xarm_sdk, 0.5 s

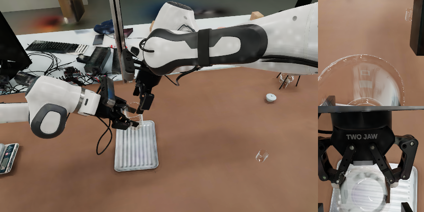R 505 -22 282, -1 37 -93, 100 2 0, 87. L 503 -7 211, 1 -78 -62, -100 -2 0, 64. Camera 0 0 810, 67 -13 -73, -20 -98 0
right.set_servo_cartesian([505.0, -21.5, 282.1, 179.8, -22.0, 91.3])
right.set_gripper_position(847)
left.set_servo_cartesian([503.2, -6.8, 210.8, 179.6, -51.6, -88.7])
left.set_gripper_position(623)

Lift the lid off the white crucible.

right.set_servo_cartesian([514.7, -89.1, 286.9, 180.8, -20.3, 85.5])
right.set_gripper_position(325)
left.set_servo_cartesian([506.7, 46.1, 204.9, 180.1, -51.7, -84.1])
left.set_gripper_position(237)
